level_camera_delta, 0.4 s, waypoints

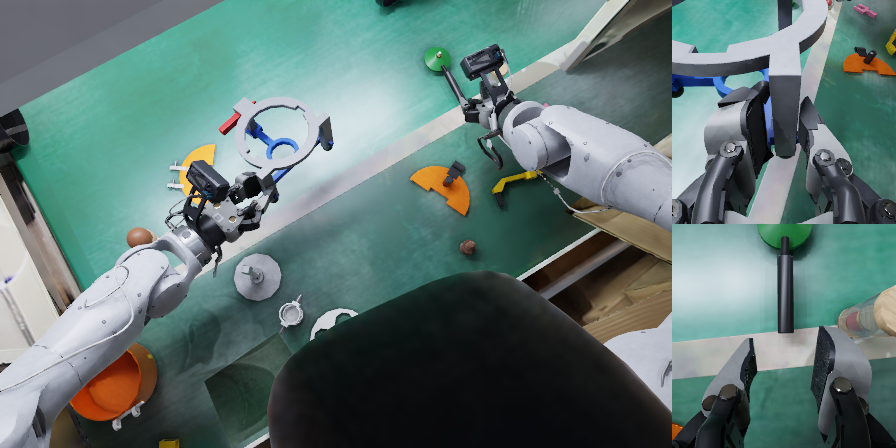R 271 961 447, -29 72 63, 90 -1 43, 40. L -122 873 240, 68 23 69, 73 -22 -65, 17. Camera 1037, 0 98 19, 100 0 0

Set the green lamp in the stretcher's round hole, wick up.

R500500500500500500500 L506555487522499509486
